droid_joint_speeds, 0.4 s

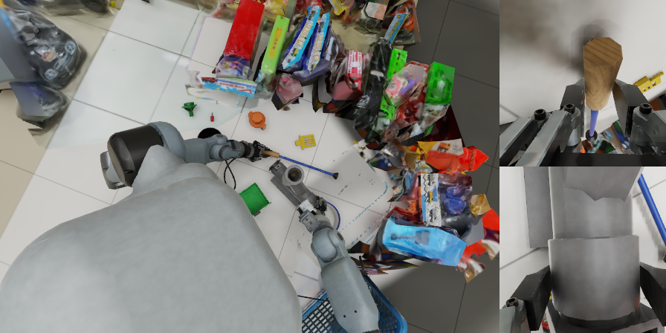R joints -15 43 -74 99 3 -27 -12, 346 -75 94, 28 38 -88, 91 19 38, 68. L joints 92 -72 -25 -85 -148 4 -15, 321 203 23, 66 -30 -69, 70 58 42, 23. Camera 109 29 1191, 8 14 -99, 86 -51 0

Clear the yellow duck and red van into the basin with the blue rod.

[0.00, 0.00, 0.00, 0.00, 0.00, 0.00, 0.00, 0.74, 0.00, -0.01, 0.00, -0.01, 0.00, -0.02, 0.00, 0.39]
